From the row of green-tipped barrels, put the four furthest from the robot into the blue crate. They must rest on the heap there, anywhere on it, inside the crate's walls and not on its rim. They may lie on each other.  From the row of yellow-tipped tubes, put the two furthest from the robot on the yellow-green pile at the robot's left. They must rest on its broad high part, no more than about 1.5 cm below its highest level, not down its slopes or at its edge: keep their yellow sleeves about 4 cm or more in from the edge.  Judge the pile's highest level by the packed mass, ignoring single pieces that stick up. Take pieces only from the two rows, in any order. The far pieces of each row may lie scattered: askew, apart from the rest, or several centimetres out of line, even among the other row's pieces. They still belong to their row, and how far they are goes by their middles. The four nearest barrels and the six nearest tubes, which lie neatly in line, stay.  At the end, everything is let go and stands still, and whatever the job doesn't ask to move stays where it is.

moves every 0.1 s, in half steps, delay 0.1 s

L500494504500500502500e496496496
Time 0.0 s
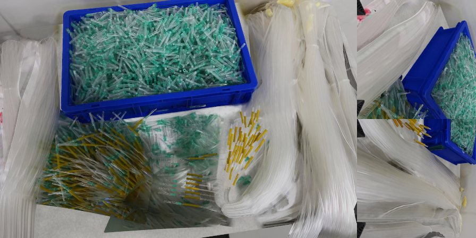C569 R613661266478556580597502525103e565642159 L370662300547559565581501441104e402644201

L499476514503502510500e481484488
L507452527506508518500e460466478
L522438540506512524500e443446471
L551436549505518528500e431430470
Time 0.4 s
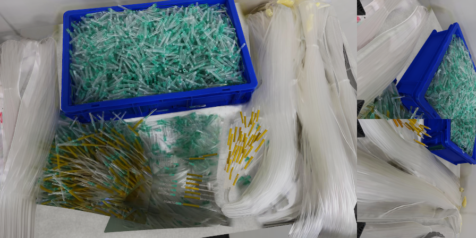C569 R613661266478556580597502525103e565642159 L371655305544559567579510439104e398640199

L591446550500526526500e423414475
L631468542496532522500e422402483
L665500524490534517500e425396497
L688534496483538512500e431396511
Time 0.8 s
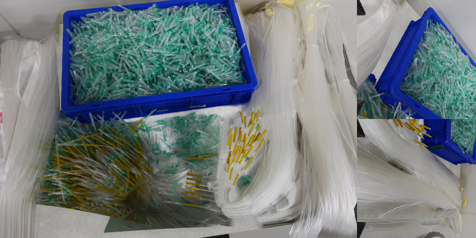C569 R613661266478556580597502525103e565642159 L391644315545564562566522428104e384624196

L699560463476538506500e440400524
L692578429472534503500e451410535
L672580405470532501500e462424540
L641572398470528501500e472442541
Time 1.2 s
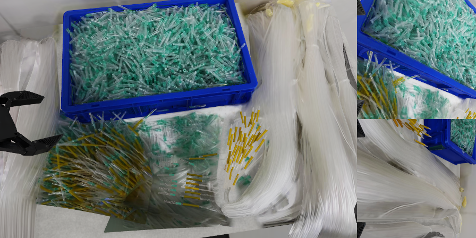C569 R613661266478556580597502525103e565642159 L433656307557573538545511411104e372605201

L602556410476520500500e481458536
L562534438486512501500e490474521
L523518470492506501500e497488508
L507506489
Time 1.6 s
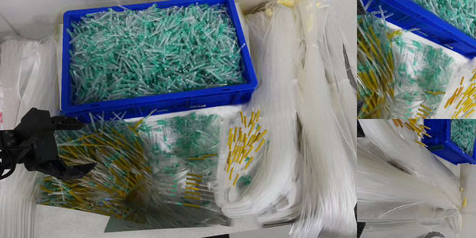C569 R613661266478556580597502525103e565642159 L447663294559577524537501407104e369599206

hold
hold
hold
R502498500e504498500
R506496503500498498500e512494497
